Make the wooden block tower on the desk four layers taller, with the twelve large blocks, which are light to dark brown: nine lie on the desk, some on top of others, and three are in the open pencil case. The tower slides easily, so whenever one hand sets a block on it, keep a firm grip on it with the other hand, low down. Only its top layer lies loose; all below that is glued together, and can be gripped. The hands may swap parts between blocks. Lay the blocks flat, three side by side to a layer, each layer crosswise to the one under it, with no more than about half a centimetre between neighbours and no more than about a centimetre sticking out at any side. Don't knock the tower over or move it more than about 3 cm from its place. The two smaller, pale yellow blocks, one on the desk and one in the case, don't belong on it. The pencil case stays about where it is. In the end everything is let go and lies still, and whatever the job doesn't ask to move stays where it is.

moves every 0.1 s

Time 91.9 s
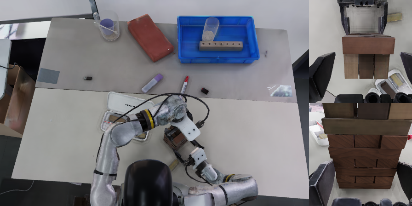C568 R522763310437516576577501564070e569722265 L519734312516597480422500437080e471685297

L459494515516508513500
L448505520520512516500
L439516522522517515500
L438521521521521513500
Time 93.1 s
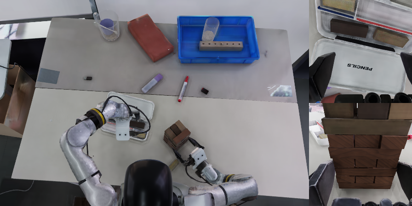C568 R522763310437516576577501564070e569722265 L467751331503598518400502504080e440686295

L465516513496522503500
L470515509496520503500
L476514506496517503500
L479513505497515504500
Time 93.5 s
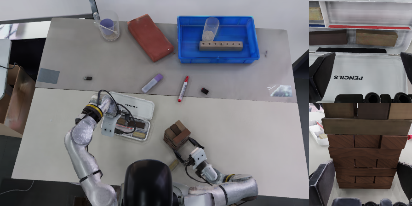C568 R522763310437516576577501564070e569722265 L459756334506599513403502524080e441690296

L485508503498509504500
L490503503500504503500
L495501502
L496501501
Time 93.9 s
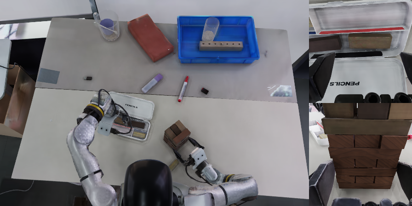C568 R522763310437516576577501564070e569722265 L456759334505599510405501532080e442692297

L497500501
L497500501
L497500501
hold
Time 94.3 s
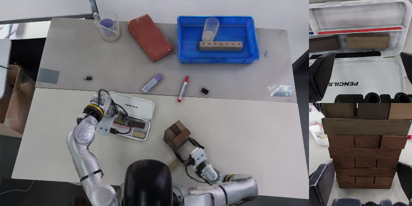C568 R522763310437516576577501564070e569722265 L456759335504599511405500532080e442692297

hold
hold
hold
L500506503500500500494
L500512506500499500494
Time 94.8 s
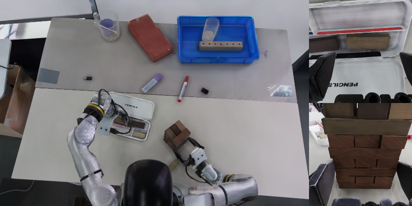C568 R522763310437516576577501564070e569722265 L456759335504599510405500532079e443692297

L499518506
L499520506
L500518504
L500515503
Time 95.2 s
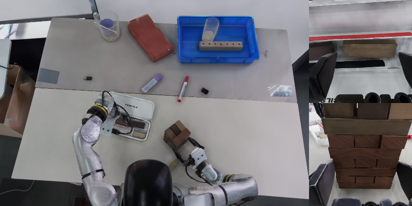C568 R522763310437516576577501564070e569722265 L456767336504599510405501531075e445697299

L500511502
L500509502
L499506502
L499505501
